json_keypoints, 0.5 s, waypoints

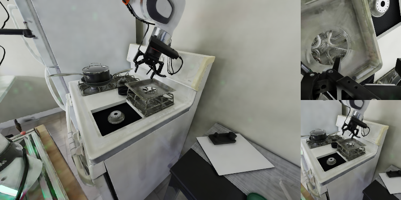R 551 -55 170, -31 26 -92, -71 58 40, 88. Camera 151 -411 353, 68 51 -53, 62 -78 5
{"arm": {"points": [587.9, -85.8, 279.9, 589.3, -86.4, 148.2, 512.2, -23.9, 191.7]}}

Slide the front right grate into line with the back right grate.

{"done": true}
